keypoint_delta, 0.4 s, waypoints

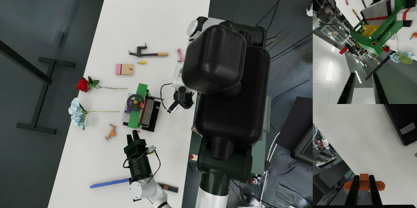R 157 1160 268, 8 98 -19, -69 19 70, 20. L -110 953 70, -27 26 93, -62 69 -38, 36. Camera 1250, 0 97 22, 100 0 0

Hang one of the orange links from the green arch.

R500487519481476446523479424 L500500500503497501498504498
